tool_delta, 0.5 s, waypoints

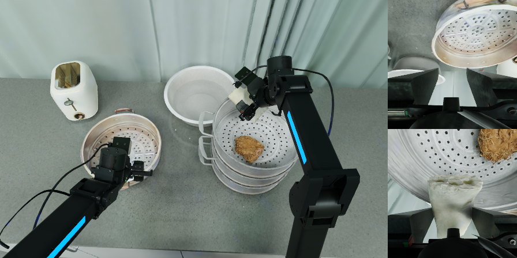R 165 661 520, -31 82 49, -70 15 -70, 62. L -204 748 345, 5 75 66, -100 -1 9, 44. Camera 949, -1 84 54, 100 1 0

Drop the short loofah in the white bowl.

R394498518517481519463 L500500500500500500499
